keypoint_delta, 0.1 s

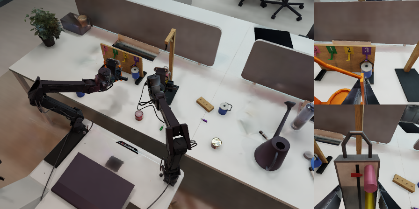R 41 929 865, 29 41 86, 96 -8 -28, 52. L -212 942 973, 37 22 90, 92 1 -39, 4. Camera 1189, 0 80 60, 100 0 0

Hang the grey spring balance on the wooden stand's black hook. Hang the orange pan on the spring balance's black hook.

R489483511552458500474467518 L500500500496500502504500498
